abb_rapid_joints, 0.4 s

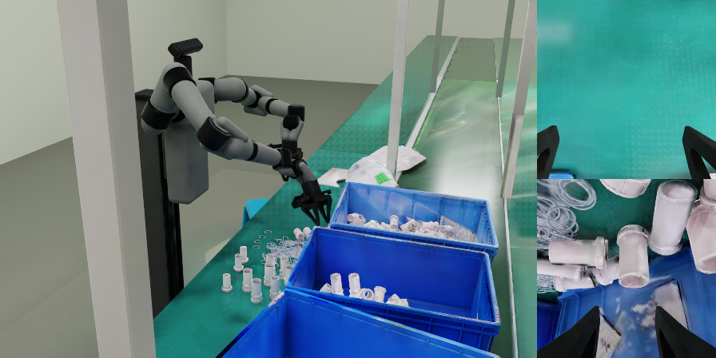R joints -58 26 -83 -93 -60 20 -74, 500 -74 86, 45 -31 -84, 57 82 -1, 39. L joints -4 73 -7 -142 -25 -49 -92, 309 176 140, 1 -1 -100, -1 100 -1, 89. Camera 894 -1727 848, -31 89 -34, 94 33 0
T_ROB_R: MoveAbsJ [-58.0,25.9,-82.5,-93.2,-60.1,19.6,-74.3], vmax, fine, tool0;
T_ROB_R: g_MoveTo 38.6;
T_ROB_L: MoveAbsJ [-3.7,72.8,-6.9,-141.9,-24.7,-49.4,-91.8], vmax, fine, tool0;
T_ROB_L: g_MoveTo 88.9;

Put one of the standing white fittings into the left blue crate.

T_ROB_R: MoveAbsJ [-57.5,25.7,-82.6,-92.6,-60.5,19.6,-73.5], vmax, fine, tool0;
T_ROB_R: g_MoveTo 38.8;
